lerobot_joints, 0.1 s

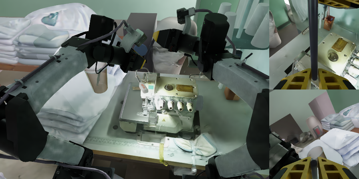R joints 13 73 57 18 -50 30, 336 -12 396, 44 90 3, 80 -37 -48, 8. L joints -18 68 67 -34 32 20, 302 39 317, 51 -70 -50, -81 -59 0, 8. Camera -252 -19 699, 72 12 -68, 11 -99 -5
{"right_j1.pos": 13.2, "right_j2.pos": 73.4, "right_j3.pos": 57.2, "right_j4.pos": 18.3, "right_j5.pos": -50.5, "right_j6.pos": 30.2, "right_grip.pos": 8, "left_j1.pos": -17.5, "left_j2.pos": 68.2, "left_j3.pos": 66.6, "left_j4.pos": -34.4, "left_j5.pos": 31.6, "left_j6.pos": 20.1, "left_grip.pos": 8}

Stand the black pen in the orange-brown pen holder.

{"right_j1.pos": 13.2, "right_j2.pos": 73.4, "right_j3.pos": 57.2, "right_j4.pos": 18.3, "right_j5.pos": -50.5, "right_j6.pos": 30.2, "right_grip.pos": 0, "left_j1.pos": -17.5, "left_j2.pos": 68.2, "left_j3.pos": 66.5, "left_j4.pos": -34.4, "left_j5.pos": 31.6, "left_j6.pos": 20.1, "left_grip.pos": 5}
